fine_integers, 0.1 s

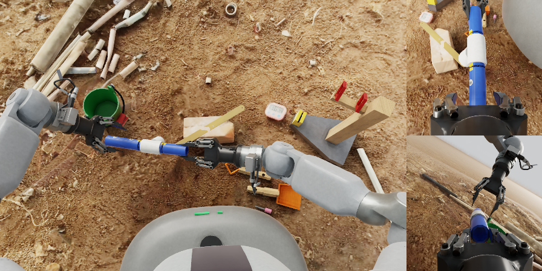R 379 90 226, 16 96 -23, 87 -3 49, 32. L 420 273 197, -10 -62 -78, -98 19 -3, 67. Camera 148 25 1255, 26 0 -97, -2 -100 0
37887,9034,22619,-12112,-17438,-15189,3171,41993,27325,19717,16267,-19941,6053,6705

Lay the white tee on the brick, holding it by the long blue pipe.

38291,9127,23134,-9052,-20553,-17520,0,41940,28058,19309,16439,-19768,6007,6806
